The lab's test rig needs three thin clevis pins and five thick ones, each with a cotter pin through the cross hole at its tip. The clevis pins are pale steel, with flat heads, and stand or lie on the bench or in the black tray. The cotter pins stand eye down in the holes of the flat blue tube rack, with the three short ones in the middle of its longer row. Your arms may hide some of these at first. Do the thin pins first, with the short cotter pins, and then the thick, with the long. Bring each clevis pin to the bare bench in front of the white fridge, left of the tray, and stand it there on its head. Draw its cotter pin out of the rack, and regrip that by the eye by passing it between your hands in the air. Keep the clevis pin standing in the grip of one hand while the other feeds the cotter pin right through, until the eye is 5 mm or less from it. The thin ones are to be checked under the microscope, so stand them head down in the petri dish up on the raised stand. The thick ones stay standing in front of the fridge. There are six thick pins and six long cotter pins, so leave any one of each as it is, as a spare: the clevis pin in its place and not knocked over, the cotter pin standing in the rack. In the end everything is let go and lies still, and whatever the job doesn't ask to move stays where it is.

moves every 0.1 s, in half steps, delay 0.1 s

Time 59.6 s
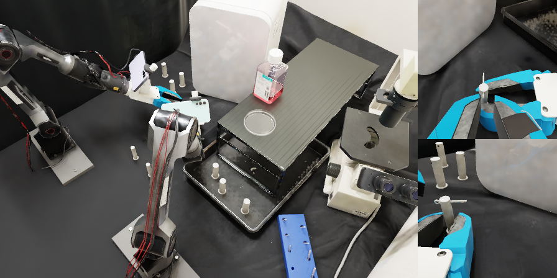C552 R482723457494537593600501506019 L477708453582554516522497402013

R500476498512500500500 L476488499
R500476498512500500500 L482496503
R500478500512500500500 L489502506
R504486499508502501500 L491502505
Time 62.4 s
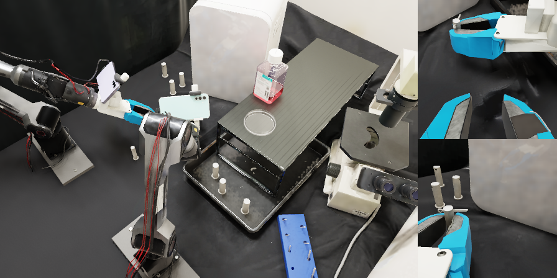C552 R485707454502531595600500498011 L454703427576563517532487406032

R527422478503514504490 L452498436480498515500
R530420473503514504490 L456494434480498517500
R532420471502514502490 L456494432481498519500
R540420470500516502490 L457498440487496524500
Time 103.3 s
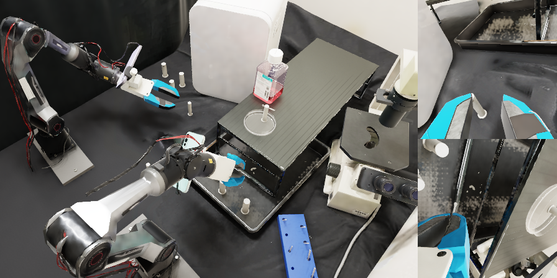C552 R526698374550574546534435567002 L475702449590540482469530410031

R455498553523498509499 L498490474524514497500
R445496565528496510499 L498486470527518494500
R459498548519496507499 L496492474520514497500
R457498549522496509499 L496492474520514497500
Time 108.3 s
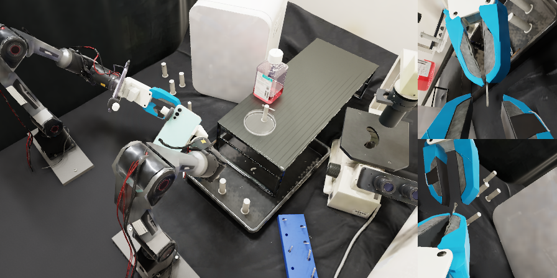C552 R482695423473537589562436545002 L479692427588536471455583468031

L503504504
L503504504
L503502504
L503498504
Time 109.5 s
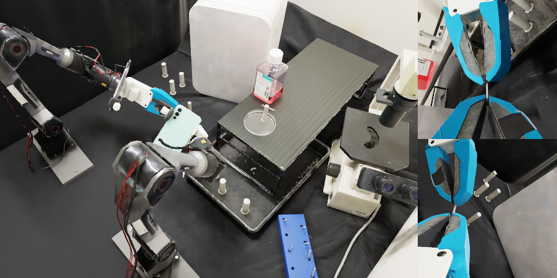C552 R482695423473537589562436545002 L479692427588537471455583468002

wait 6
R500500500500500500527
R500500500500500500527
R500500500500500500517
hold
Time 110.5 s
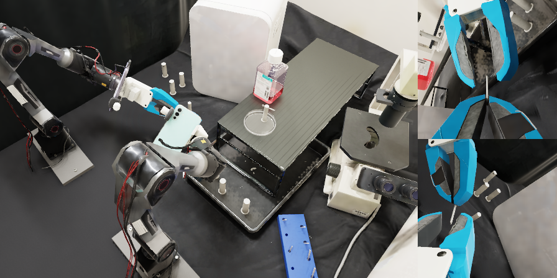C552 R482695423473537589562436545027 L479692427588537471455583468002

hold
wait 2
R504496487
R510494474500502502500
R517504477499506510500 L498502502496498501499
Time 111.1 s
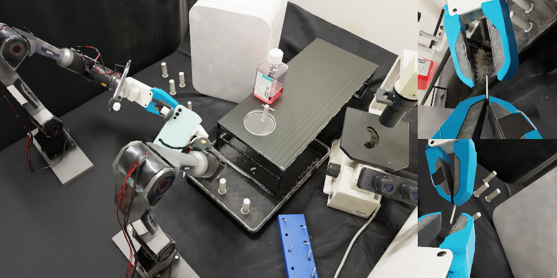C552 R483695422473536589563436545027 L479692427588537471455583468002

R518518487497510519500 L497504507492494503499
R514536514496516529500 L494506513486490504499
R513550536495520535500 L492510515479486507499
R512550553493524537500 L489514522473482508499
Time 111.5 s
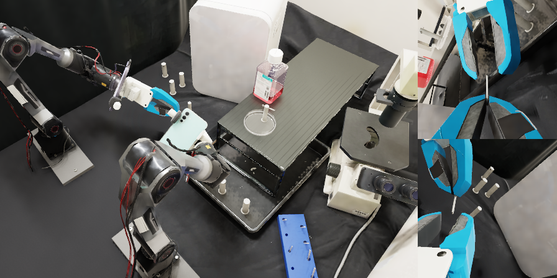C552 R485700423475534591574447541027 L479692429589537472455581463002

R508544557491526538500 L485518524467478511499
R507536560489528538500 L484520529463476511499
R509532559488528540500 L484522529461474512499
R509530559488528540500 L484522531459474510499
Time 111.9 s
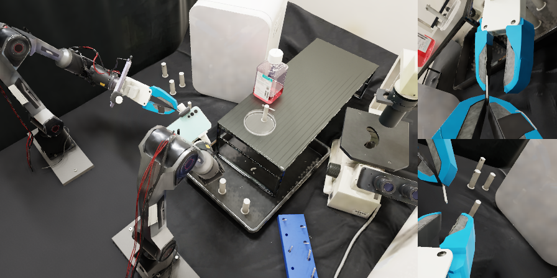C552 R484707432480534592588466532027 L477695434590537477456571444002

R509530559488528540500 L484524531457472510499
R506532558489528538500 L484524531457472508499
R506532556489526538500 L484522529457472508499
R505534552490524532500 L484520529459474508499
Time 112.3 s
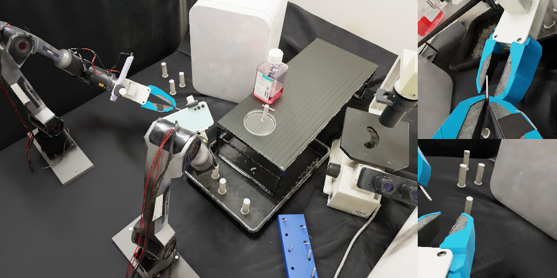C552 R484712441486536592597487520027 L474699440591538483463555425002

R505536550492520527500 L484520529458474506499
R504534542495516519500 L484522529456474506499
R503532534498510512500 L486522528456474504499
R503520520499506508500 L488522526456474504499
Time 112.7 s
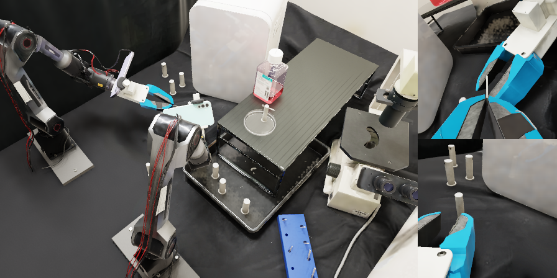C552 R484719448490539592599499511027 L472703446591539489474536410002

R502506512 L490520526456474502499
R501494508 L491520523458476502499
R499488506 L491520522464478501499
R499490506 L495512511474484500499
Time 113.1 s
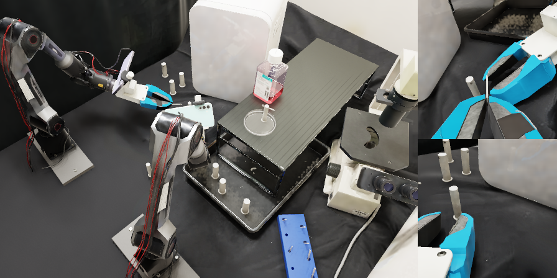C552 R484721448490539591599501510027 L470708452592540494486516402002

R499490506 L497510507478488499499
R499492504 L499510504480490499499
R500494502 L499510504480490499499
L500504500486492498499
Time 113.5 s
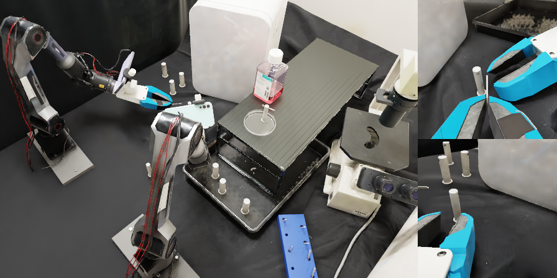C552 R484720449490538592599501510027 L470710454591540496492507401002

L502504500490494497499
L504506499490496497499
L504510497490496497499
L503506495492496497499
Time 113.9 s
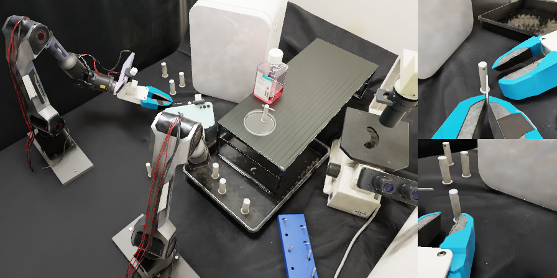C552 R484720449490538592599501510027 L470713455591541497496502400001

L503498495495498497499
L503494492
L502494488
L502494488
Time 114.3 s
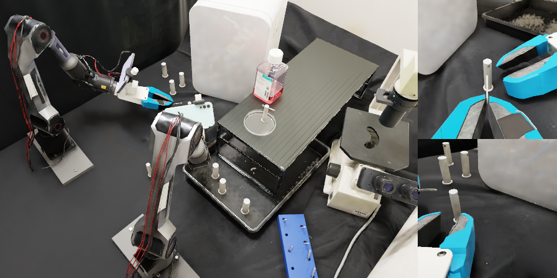C552 R484720449490538592599501510027 L470713457592540499498502400001

L502494488
L502496488
L501498490
L501500494
hold
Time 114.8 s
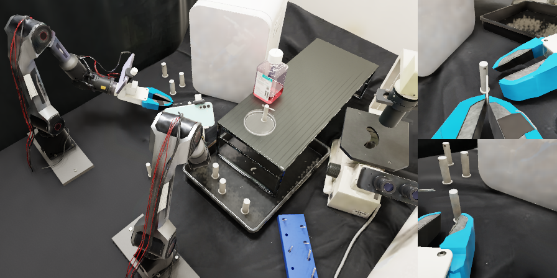C552 R484720449490538592599501510027 L470712455592539497497501400001

hold
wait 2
R497504510 L502502500498496500499
R497508519 L504502497498494502499
R498512525 L504504497499492504499
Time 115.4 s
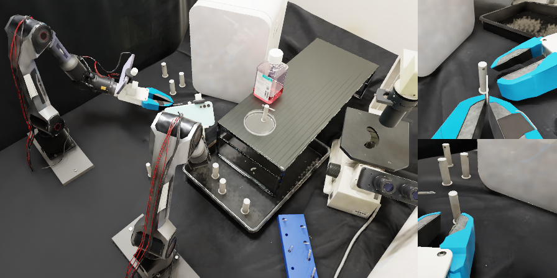C552 R484719451490537592599501511027 L471713454592539498498499400001

R499522522 L502504502501492504499
R501526518 L501506506501492506499
R502526514494504501500 L499506506501494506499
R503524508494504501500 L497504507501496506499
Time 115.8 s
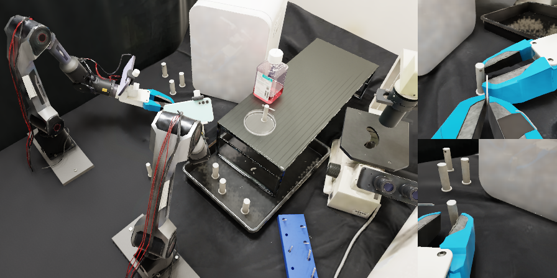C552 R483719455489536593599500511027 L472713454592540500501499400001

R503524508494504501500 L495504507
R503524510 L495504507
R504526512 L497504505
R503524508 L497502505
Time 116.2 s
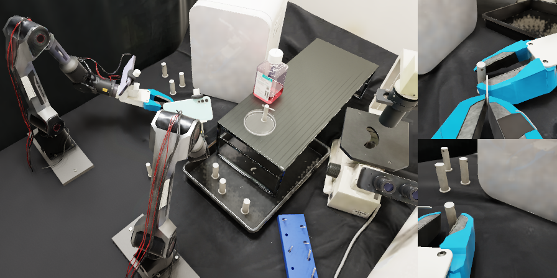C552 R482720457490536593599500511027 L471713454591541501502499400001

R504522501
R504522497
R506520497
R506520497
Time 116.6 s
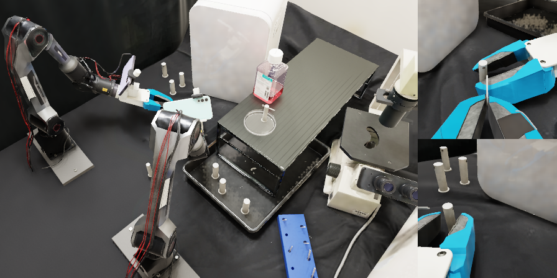C552 R482720457490537593599500511027 L471713454591542502503499400001

R506520497
R503516495
R502510498
R500504498
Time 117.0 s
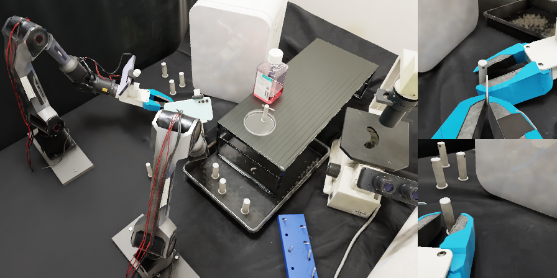C552 R483723457491538592600501509027 L471713454591542502502499400001

hold
hold
hold
R500502498500498500473 L504500501
R500502498500498500473 L507500503
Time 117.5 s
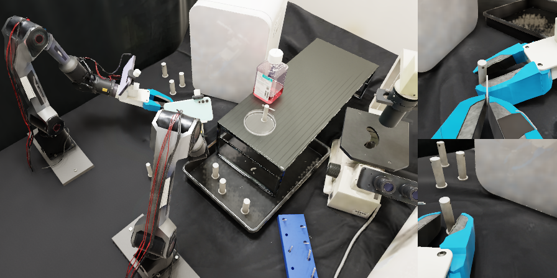C552 R483723457491538592600501509013 L471713454591542501502499400001

R500500500500500500487 L508500503
R498500500500500500489 L511500505
R498500500500498500489 L511500505
R500500500500498500489 L513500506
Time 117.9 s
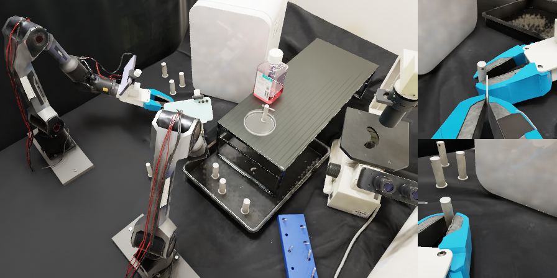C552 R483723457491538592600501509011 L472713454591542501501500400001

L513502506
L511504506
L507506505
L505506503
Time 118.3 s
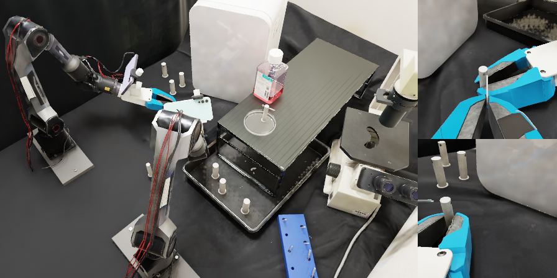C552 R483723457490538592599501510011 L473713455591542501501500400001

L502506502
L502504502
L502504502
L502504502
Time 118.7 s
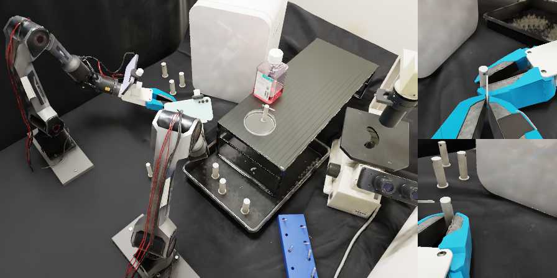C552 R483723457490538592599501510011 L473713455591542501502500400001

hold
hold
hold
hold
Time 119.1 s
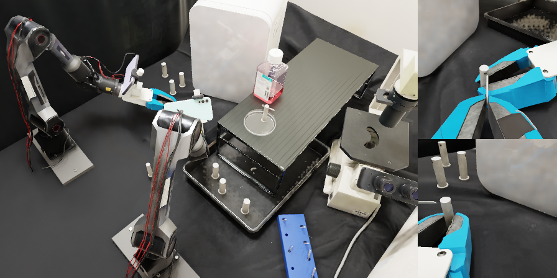C552 R483723457490538592599501510011 L474713455591542502502499400001

L502500502
L504500501
L507500503
L507500503
L504500501
L504500501
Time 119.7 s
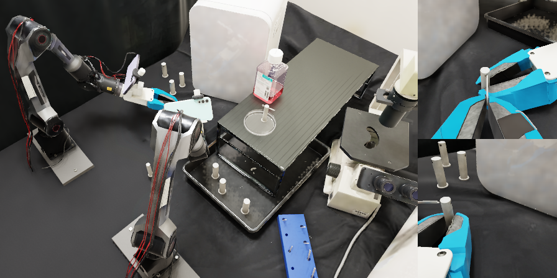C552 R483723457490538592599501510011 L475713456591542502502500400001

hold
L502502502
L501502504
L501502504
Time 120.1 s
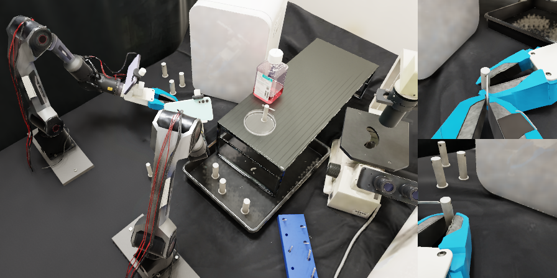C552 R483723457490538592599501510011 L475714456591542502502499400001

hold
L501500504
L501500504
L501500504
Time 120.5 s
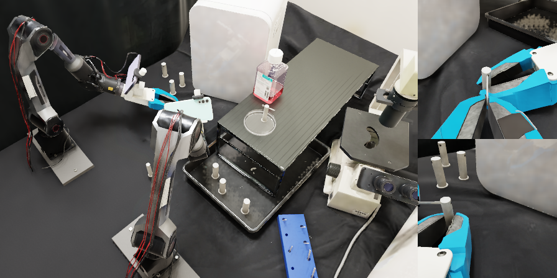C552 R483723457490538592599501510011 L475714456591542502502499400001

L501500504
L501502504
hold
hold
hold
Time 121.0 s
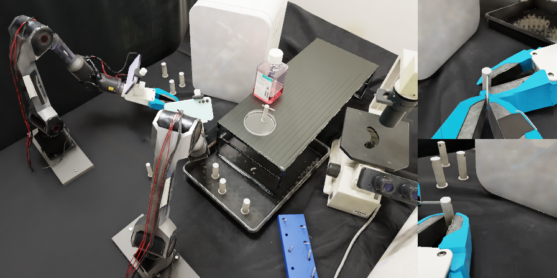C552 R483723457490538592599501510011 L476714456591542501502499400001

hold
L500498498499492506499
L499496496498484512499
L499496496495478519499
L495496497493474521499
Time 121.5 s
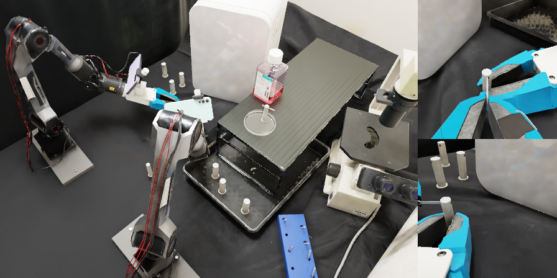C552 R483723457490538592599501510011 L476713456588547506507499400001

L495496497493472521499
L497496496495474521499
L497496496495474521499
L497496496493474521499
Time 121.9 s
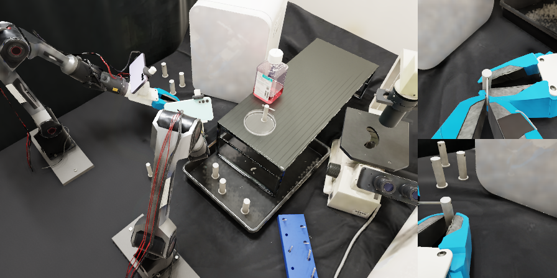C552 R483723457490538592599501510011 L476712455581557516521499402001

L498498498494480515499
L500500502497488508499
L505500503501494504499
L509500505
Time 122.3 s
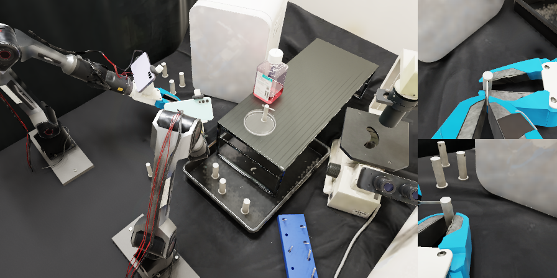C552 R483723457490538592599501510011 L477712454576562521529497404001

L513500506
L515500506
L511502505
L510502503
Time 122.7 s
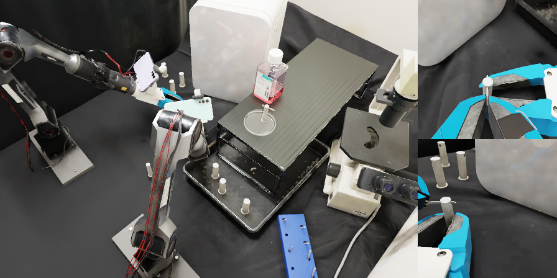C552 R483723457490538592599501510011 L480712455575562522530498405001

L511500505
L510500503
L510500503
L506500501
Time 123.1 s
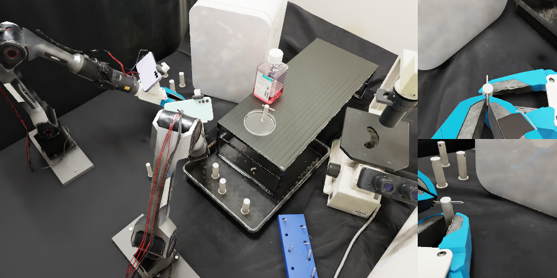C552 R483723457490538592599501510011 L482712456575562522530498405001

hold
hold
hold
L498500498500502502514
L498500498500502502513
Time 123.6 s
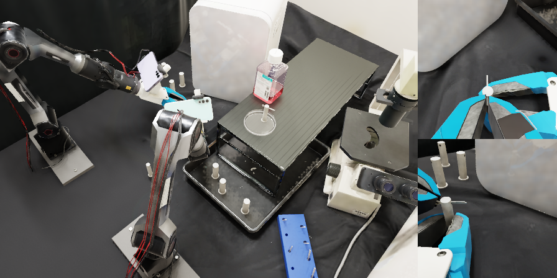C552 R483723457490538592599501510011 L482712456575562522530498405005

L500500500500500500508
hold
hold
hold
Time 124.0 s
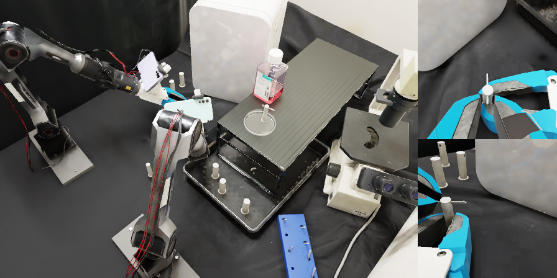C552 R483723457490538592599501510011 L482713456575563522530498405013

L489494495
L479490493
L464480491
L454476489
